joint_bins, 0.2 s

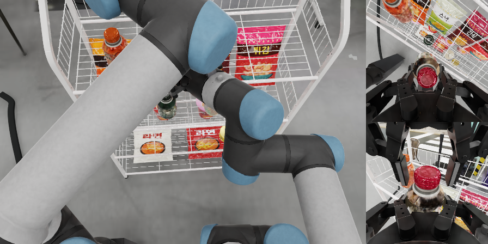R joints -185 -121 135 -161 -57 -20, 411 -14 645, 74 48 -47, 54 -84 0, 60. L joints -229 -90 74 -73 -90 -82, 414 -15 701, 0 0 -100, 55 -84 0, 56. Camera -13 -1 1238, 42 -3 -91, -7 -100 0

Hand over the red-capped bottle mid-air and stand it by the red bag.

128 128 128 128 128 128 62 128 128 127 129 128 128 174
